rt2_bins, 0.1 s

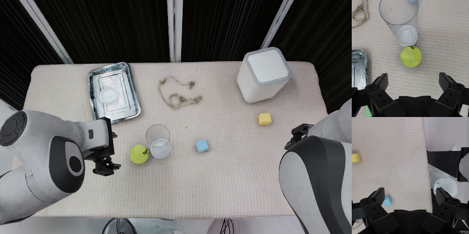R 323 -251 304, -5 2 -100, -100 2 5, 85. L 350 199 150, 15 -33 -93, -95 -31 -5, 85. Camera 180 5 875, 38 3 -92, 11 -99 1

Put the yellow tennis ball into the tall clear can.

0 128 128 128 128 128 128 0 128 126 122 125 128 129 0
